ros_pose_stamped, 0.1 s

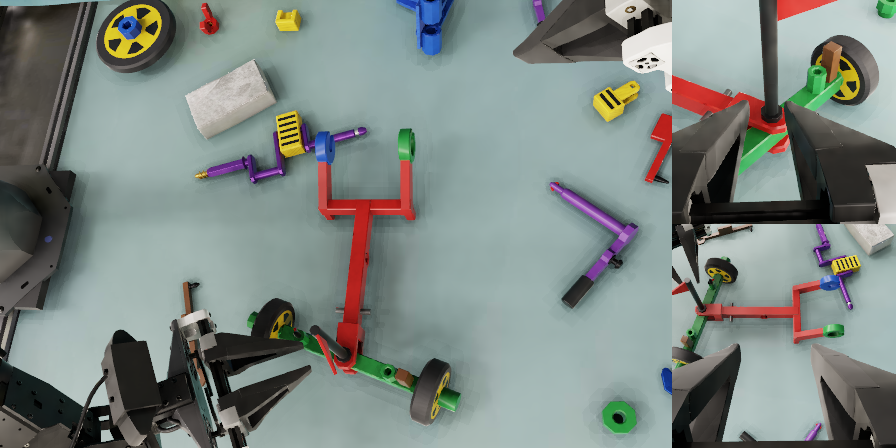R 1 -207 390, 1 77 -64, 100 -1 0, 38. L -150 24 88, 45 -85 -29, -88 -48 3, 19. Camera -244 -205 707, 34 29 -89, 10 -96 -27
right_pose: {position: {x: 0.0014, y: -0.2065, z: 0.3899}, orientation: {x: -0.644, y: -0.635, z: -0.304, w: 0.300}}
right_gripper: {position: 0.0378}
left_pose: {position: {x: -0.1504, y: 0.0243, z: 0.0883}, orientation: {x: 0.693, y: -0.404, z: 0.508, w: 0.315}}
left_gripper: {position: 0.0186}

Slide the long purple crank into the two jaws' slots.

right_gripper: {position: 0.0380}
left_pose: {position: {x: -0.1515, y: 0.0233, z: 0.0961}, orientation: {x: 0.691, y: -0.399, z: 0.510, w: 0.321}}
left_gripper: {position: 0.0192}
